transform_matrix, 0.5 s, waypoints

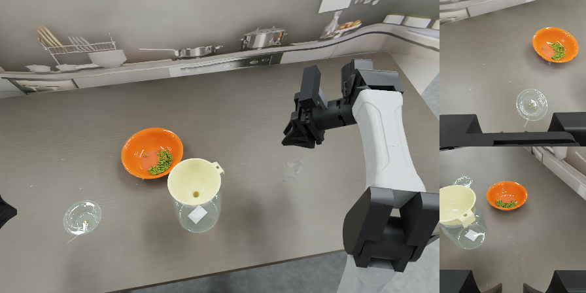R 421 -231 213, 34 74 -58, 91 -41 1, 27. L 341 383 209, 66 -32 -67, -41 -91 3, 27. Camera -1 2 824, 57 -10 -82, -17 -99 0
right matrix: 0.231 0.910 0.344 0.421 0.528 -0.414 0.741 -0.231 0.817 0.010 -0.577 0.213; gripper: 0.027
left matrix: 0.624 -0.411 0.665 0.341 -0.256 -0.911 -0.323 0.383 0.738 0.032 -0.674 0.209; gripper: 0.027

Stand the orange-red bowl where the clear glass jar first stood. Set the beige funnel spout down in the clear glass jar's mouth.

right matrix: 0.231 0.910 0.344 0.421 0.528 -0.414 0.741 -0.231 0.817 0.010 -0.577 0.214
left matrix: 0.597 -0.426 0.679 0.339 -0.287 -0.905 -0.316 0.402 0.749 -0.006 -0.662 0.215
